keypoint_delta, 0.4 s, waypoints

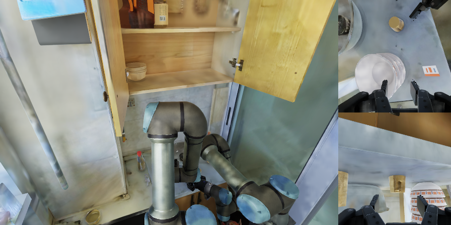R 148 1000 803, -60 38 70, -76 0 -65, 66. L -26 914 782, 0 93 37, 2 37 -93, 42. Camera 1055, 0 49 87, 100 0 0

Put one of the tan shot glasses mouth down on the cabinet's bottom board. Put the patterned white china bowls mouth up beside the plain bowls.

R470532534496499497503499502 L503539516499498505500501496
